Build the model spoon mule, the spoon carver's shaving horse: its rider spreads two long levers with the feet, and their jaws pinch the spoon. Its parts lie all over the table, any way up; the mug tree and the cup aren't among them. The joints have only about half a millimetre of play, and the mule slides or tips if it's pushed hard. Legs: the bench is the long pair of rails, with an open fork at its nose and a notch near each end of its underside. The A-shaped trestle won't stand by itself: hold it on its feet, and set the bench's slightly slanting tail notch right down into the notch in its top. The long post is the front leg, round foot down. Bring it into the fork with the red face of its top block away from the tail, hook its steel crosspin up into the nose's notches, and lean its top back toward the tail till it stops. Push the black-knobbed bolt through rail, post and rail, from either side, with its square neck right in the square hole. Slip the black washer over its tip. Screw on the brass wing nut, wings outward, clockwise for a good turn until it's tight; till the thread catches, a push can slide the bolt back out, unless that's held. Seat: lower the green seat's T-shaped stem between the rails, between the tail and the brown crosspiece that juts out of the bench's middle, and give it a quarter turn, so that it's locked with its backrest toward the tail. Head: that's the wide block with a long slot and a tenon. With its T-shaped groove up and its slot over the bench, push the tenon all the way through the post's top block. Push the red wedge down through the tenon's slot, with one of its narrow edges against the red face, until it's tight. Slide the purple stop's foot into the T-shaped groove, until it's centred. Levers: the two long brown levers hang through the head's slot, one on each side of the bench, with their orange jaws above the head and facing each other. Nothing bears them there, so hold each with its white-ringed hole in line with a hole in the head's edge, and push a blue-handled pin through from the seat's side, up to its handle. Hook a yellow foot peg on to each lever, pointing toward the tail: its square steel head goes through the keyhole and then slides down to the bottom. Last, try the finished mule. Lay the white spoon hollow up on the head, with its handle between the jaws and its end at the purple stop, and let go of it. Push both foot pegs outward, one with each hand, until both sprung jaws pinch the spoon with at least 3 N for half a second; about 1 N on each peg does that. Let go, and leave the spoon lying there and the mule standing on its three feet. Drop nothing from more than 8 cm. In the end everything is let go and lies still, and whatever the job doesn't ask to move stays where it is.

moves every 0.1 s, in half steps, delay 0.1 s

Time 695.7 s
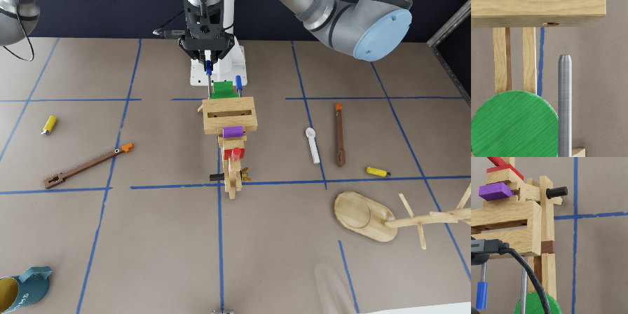C565 R458552354540591486408539493026 L489599362497599510400498490015

L509510502
L509510503
L507508502
L505506503
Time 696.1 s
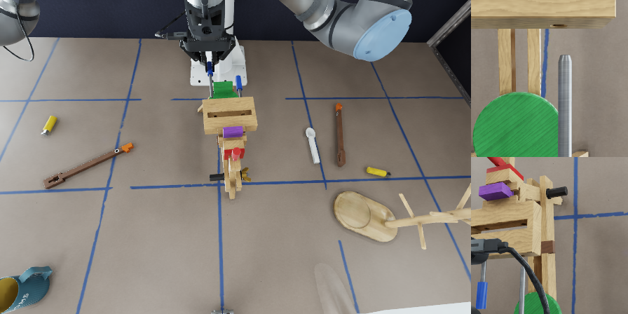C565 R458552354540591486408539493026 L490599362498600509401499489015

L503506503
L503504503
L503504503
L502504501
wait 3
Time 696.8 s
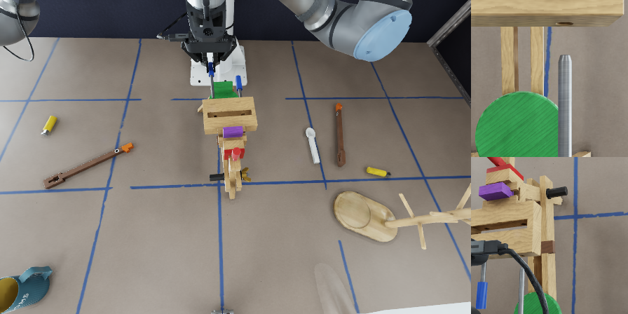C565 R458552354540591486408539493026 L491600362498600510401499489015

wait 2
R499502498
R499508496498498499500
R497516490497496497500
R494528485494492495500
R490538480491490492500
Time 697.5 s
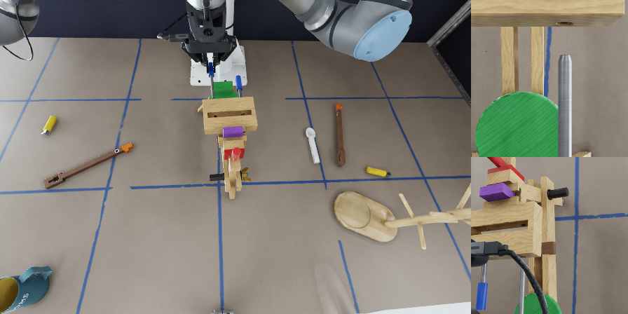C565 R458553354541590486409540492026 L491600362498600510401499489015

R487546477488486489500
R481552477486484488500
R474558476483482484500
R467560481480482483500
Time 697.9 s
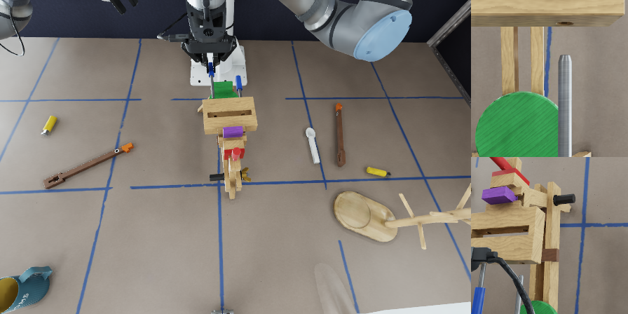C565 R456558351545588484411543485026 L491600362498600510401499489015

R461562487480480483500
R452560493480480481500
R446558501480480481500
R442554507480482481500
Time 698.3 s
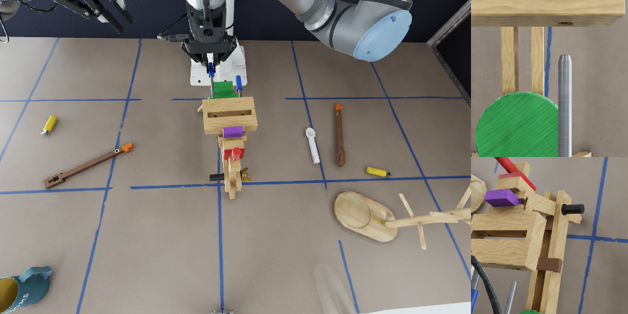C565 R452565349553583481416548474026 L491600362498600510401499489015

R439548514480482483500
R439540518483484484500
R442534522485484486500
R446526522486486488500
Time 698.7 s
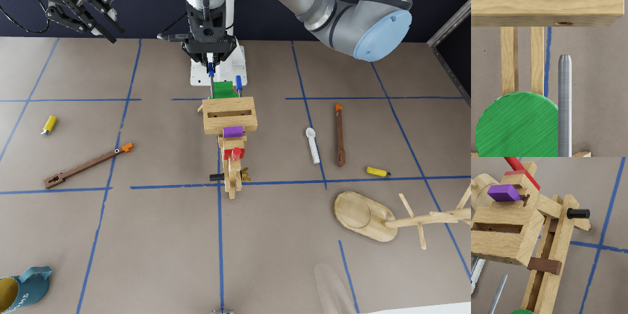C565 R445571350561577479422552464026 L491600362498600510401499489015

R456520521488488489500
R467514516491492492500
R478510511494496495500
R487506506
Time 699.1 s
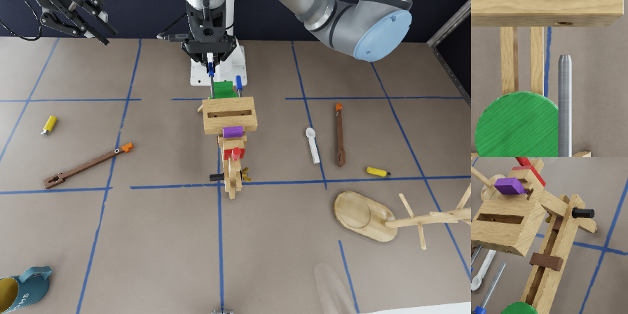C565 R440573353565573478427553458026 L491600362498600510401499489015

R492504502
R496502501
hold
hold
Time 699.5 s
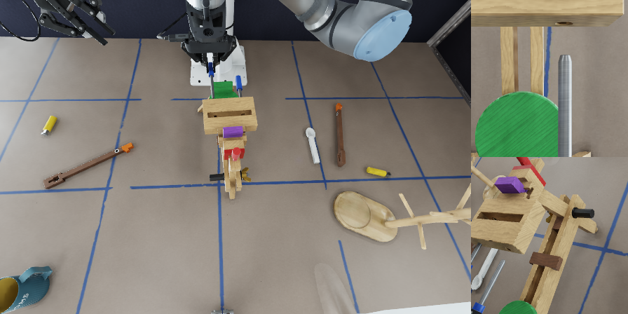C565 R438574353566572478427553457026 L491600362498600510401499489015

hold
R506504498499498498500
R522518491496496495500
R544540481493492490500
R571566473487488485500
R596592471483484478500
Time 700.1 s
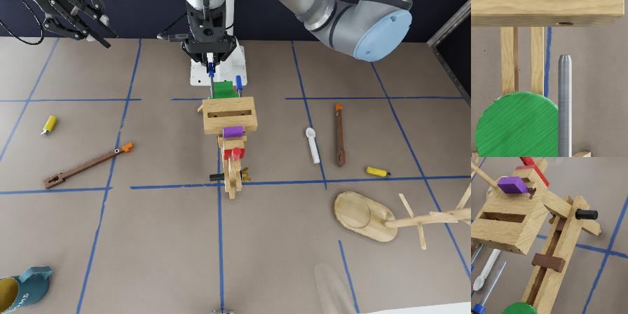C565 R440576353568570478429554455026 L491600362498600510401499489015

R616612476481482472500
R628624487480482466500
R634630500480482462500
R630630516482484460500
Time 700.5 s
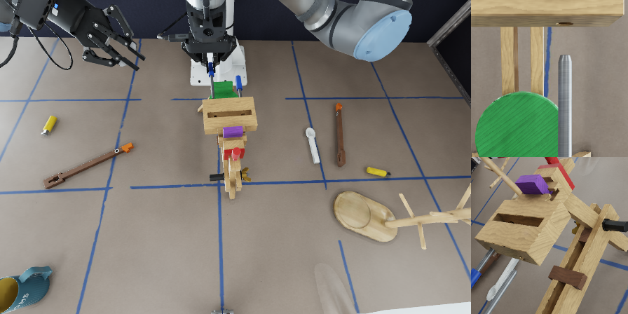C565 R453589349576561478439557446026 L491600362498600510401499489015

R617622530486486460500
R601610539489490462500
R581590541492492467500
R558568535496494474500
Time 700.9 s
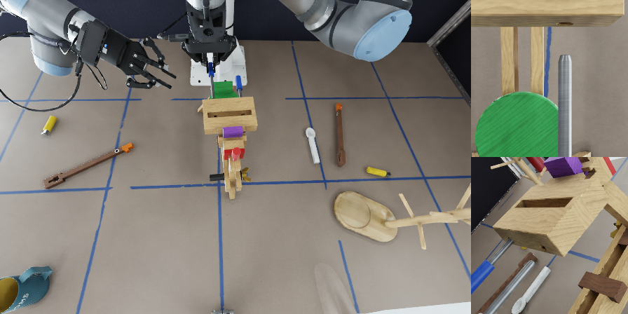C565 R468603352586546479452562438026 L491600362498600510401499489015

R537544525497496484500
R521526515499498490500
R511512507
R507506502
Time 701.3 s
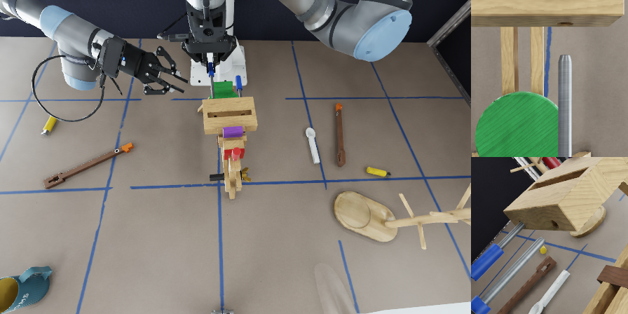C565 R473610355590538481459565437026 L491600362498600510401499489015

R504502501
hold
hold
hold
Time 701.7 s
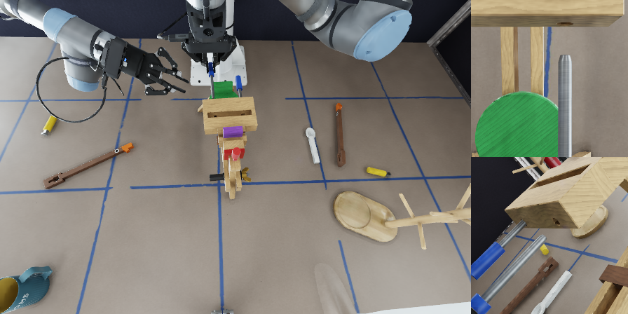C565 R474610356591537481459566436026 L491600362498600510401499489015

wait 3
L501500496501498498490
L501498489
L502498487
L501498483501500498490
L501498483
L501498483
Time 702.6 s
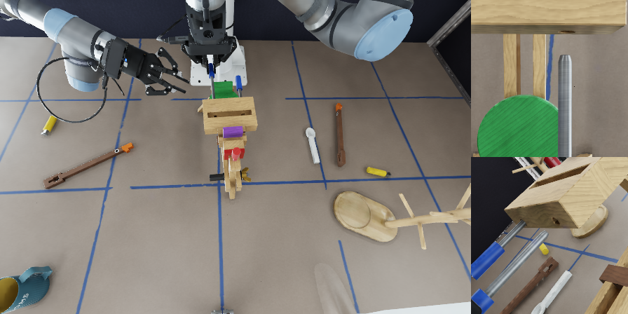C565 R474610356591537481459566437026 L491600361499599510401500488015

L502498485499502498490
L502498485
L500498487
L500500487
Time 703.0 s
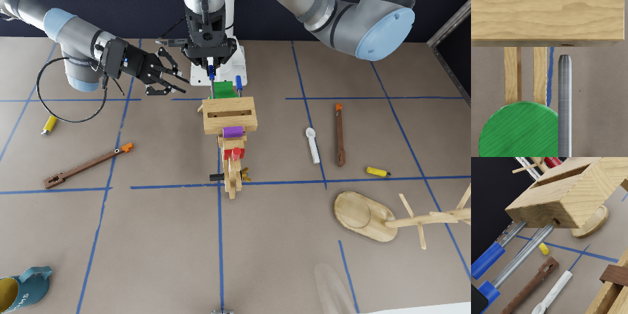C565 R474610356591537481459566437026 L491600359500599510401501489015

L501500489
L501500489
L499500490
L500500492
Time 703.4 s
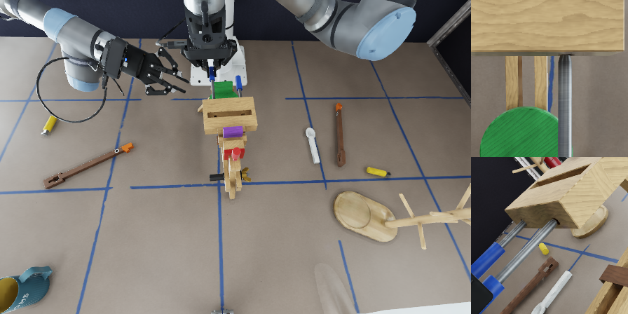C565 R474610356591537481459566437026 L492600358500600510401501489015

L500500492
L500500492
L500500492
L500500492
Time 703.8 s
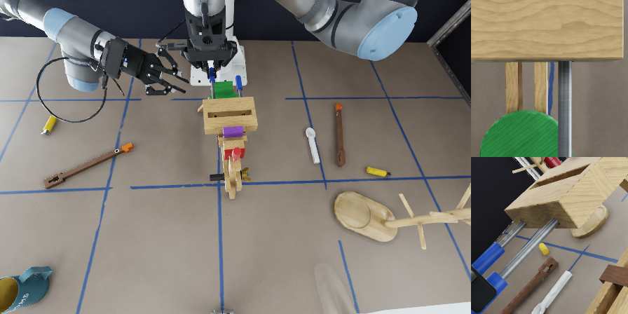C565 R474610356591537481459566437026 L492600357500600510401501489015

L498500492
L498500492
L500500492
L500500492
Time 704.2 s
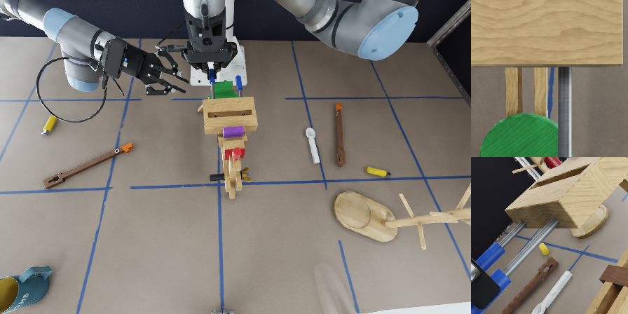C565 R474610356591537481459566437026 L492600356500600510401501489015

L500500494
L499500496
hold
hold
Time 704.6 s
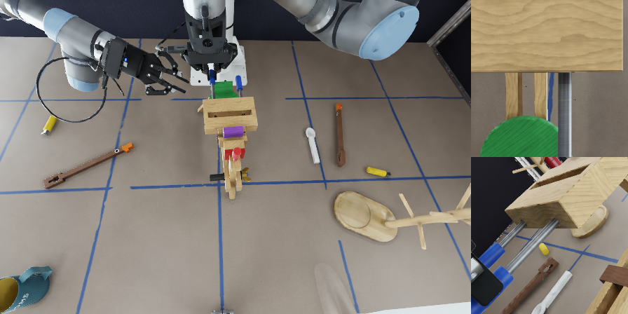C565 R474610356591537481459566437026 L492600355500600510401501489015

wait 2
L501500496
L502500491
L501500489
L501502489
L501502489
L501502489
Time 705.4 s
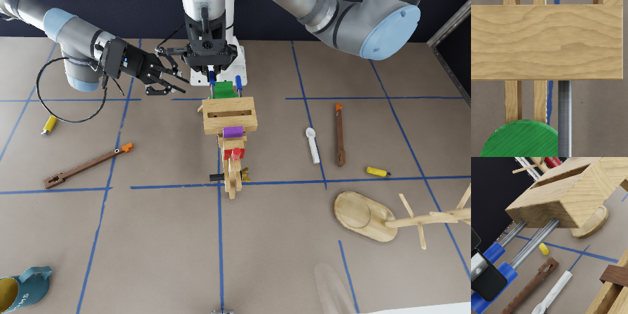C565 R474610356591537481459566437026 L492600354500600510401501489015

L501502489
L501502489
L502500491
L502500493
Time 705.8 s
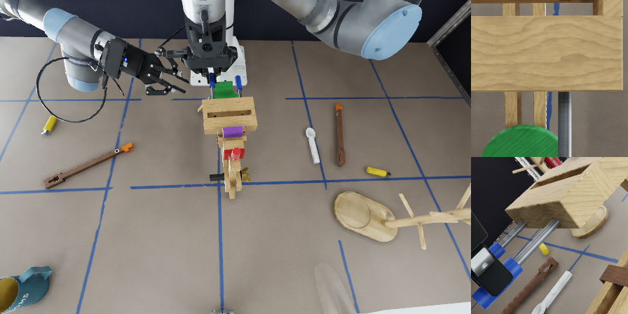C565 R474610356591537481459566437026 L492601353500600510401501489015

L502500493
L502500493
L502502491
L502502491
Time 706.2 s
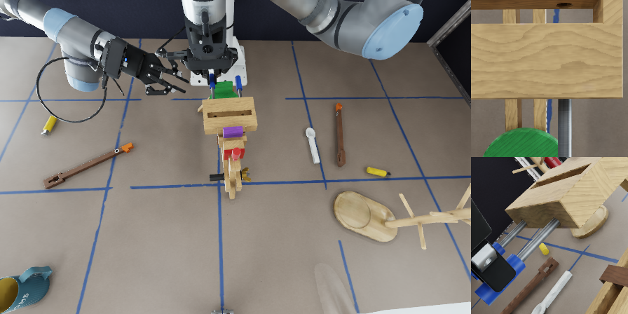C565 R474610356591537481459566437026 L492601352500600510401501489015

L502502491
L500502494
L500500494
L500500494
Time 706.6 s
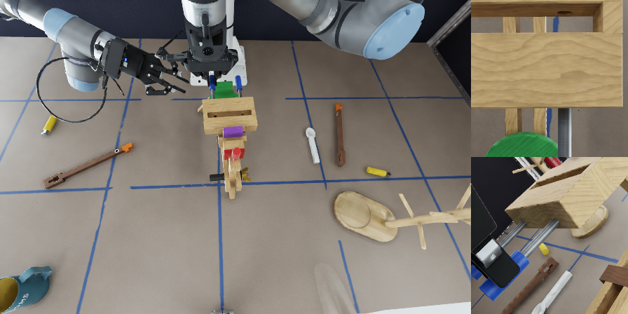C565 R474610356591537481459566437026 L492601351500600510401501489015

L502500493
L502500493
L501500496
hold
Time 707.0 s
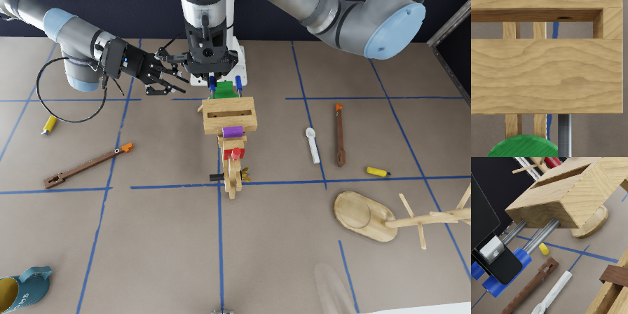C565 R474610356591537481459566437026 L492601350500600510401501489015

hold
hold
hold
L500500500501500502514
L500500500501500502513
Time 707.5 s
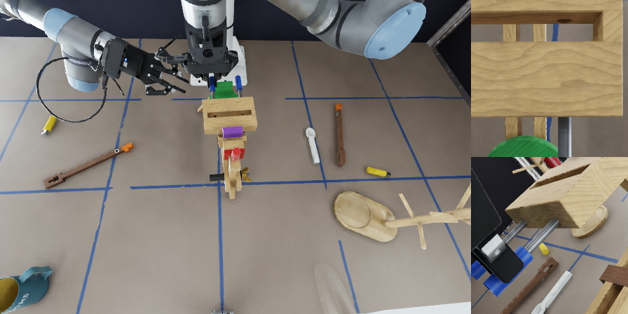C565 R474610356591537481459566437026 L492601350500600510401501489015

L500500500500500500513
L502502501500500500513
L502502501500500500513
L502502501
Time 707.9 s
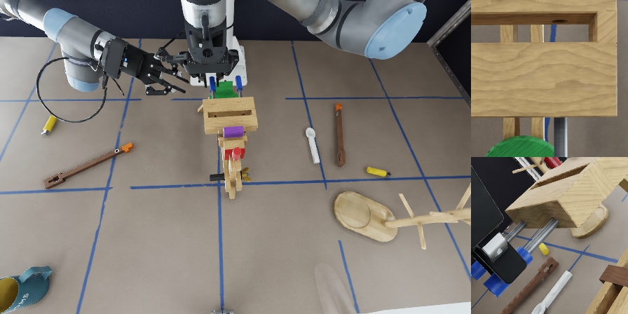C565 R474610356591537481459566437026 L492601350500600510401501489028

L502504501
hold
hold
hold
